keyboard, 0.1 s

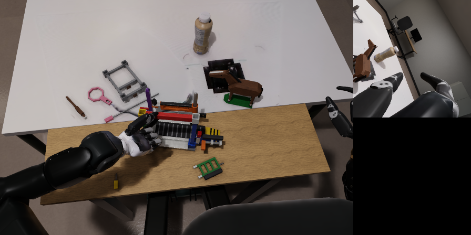R 379 555 341, -59 2 80, 35 -89 28, 27, tips -1 92 171, -1 139 178, -14 100 120, -32 100 120, -50 102 118. L -55 665 337, 62 -2 78, 3 100 1, 21, tips -1 102 163, -4 141 174, 7 102 116, 26 106 115, 44 111 111. Camera 872, 0 90 45, 100 0 0

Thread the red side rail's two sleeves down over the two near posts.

R> z4 L> d1 f1 e1 x21
